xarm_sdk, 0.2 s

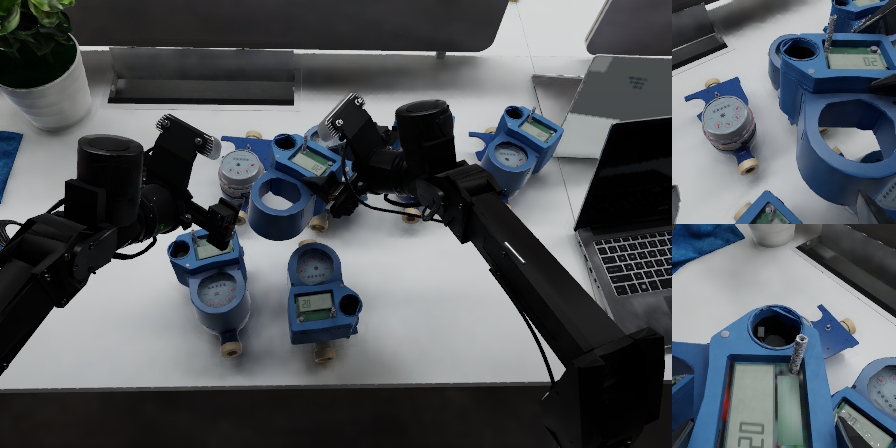R 464 6 221, 39 78 -50, 86 -50 -11, 69. L 396 148 258, 69 -41 -59, -51 -86 1, 88. Camera -1 0 871, 50 -2 -87, 3 -100 4
right.set_servo_cartesian([463.5, 6.2, 220.7, -167.0, -59.4, 48.2])
right.set_gripper_position(665)
left.set_servo_cartesian([395.8, 148.0, 257.5, 179.4, -53.6, -30.1])
left.set_gripper_position(848)

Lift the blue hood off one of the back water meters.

right.set_servo_cartesian([450.4, -27.1, 219.5, -166.6, -59.5, 48.9])
right.set_gripper_position(472)
left.set_servo_cartesian([395.9, 149.4, 254.9, 180.2, -53.1, -30.3])
left.set_gripper_position(850)
